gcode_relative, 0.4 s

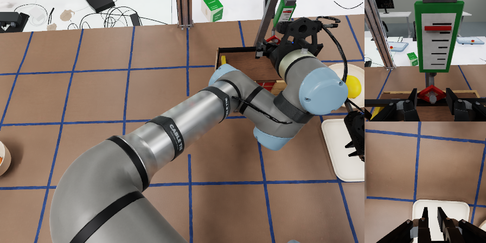R 360 -439 180, 0 0 -100, 100 8 0, 19. L 662 -256 266, 86 -2 -50, -2 -100 0, 51. Camera 177 -12 798, 42 4 -91, -2 -100 -5

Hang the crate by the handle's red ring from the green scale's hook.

T1 G91 G1 X0.0 Y0.0 Z0.0 A0.0 B0.0 C0.0 S18.3
T2 G91 G1 X-0.2 Y0.6 Z-4.6 A0.0 B0.0 C0.0 S11.6
